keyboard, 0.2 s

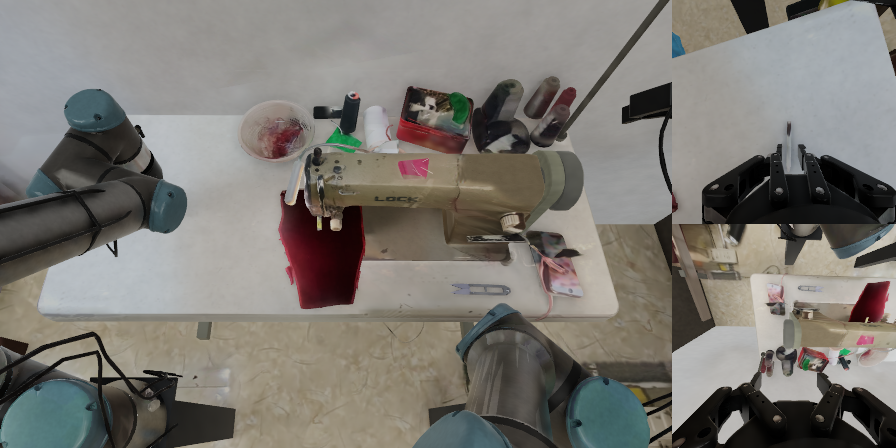R 440 446 375, -3 89 45, -100 -2 -1, 88. L -364 818 430, 1 100 0, -95 1 30, 29. Camera 853, 1 90 43, 100 -1 0

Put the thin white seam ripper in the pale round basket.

L> f2
